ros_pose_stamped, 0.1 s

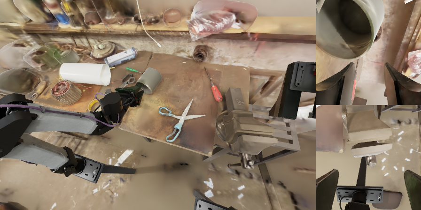R 277 -352 301, 48 2 -88, 2 -100 -1, 87. L 399 127 110, 97 3 -25, 25 3 97, 38. Camera 89 -127 590, 44 25 -86, 28 -95 -14
right_pose: {position: {x: 0.2770, y: -0.3524, z: 0.3008}, orientation: {x: -0.969, y: -0.008, z: -0.247, w: 0.008}}
right_gripper: {position: 0.0870}
left_pose: {position: {x: 0.3991, y: 0.1267, z: 0.1096}, orientation: {x: 0.543, y: 0.574, z: 0.434, w: 0.433}}
left_gripper: {position: 0.0380}

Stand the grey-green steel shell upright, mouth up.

left_pose: {position: {x: 0.3949, y: 0.1455, z: 0.1147}, orientation: {x: 0.452, y: 0.601, z: 0.491, w: 0.441}}
left_gripper: {position: 0.0374}
